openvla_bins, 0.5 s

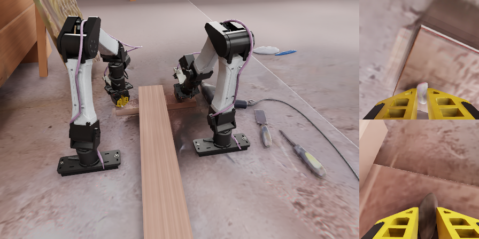R 7 -107 1169, -29 28 92, 90 -25 36, 17. L -254 -68 1114, -2 79 61, 80 -35 48, 9. Camera 632, 0 -82 -58

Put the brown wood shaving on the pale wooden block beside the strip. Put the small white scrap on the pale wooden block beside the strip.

128 128 128 128 126 129 86 128 128 128 128 128 128 53
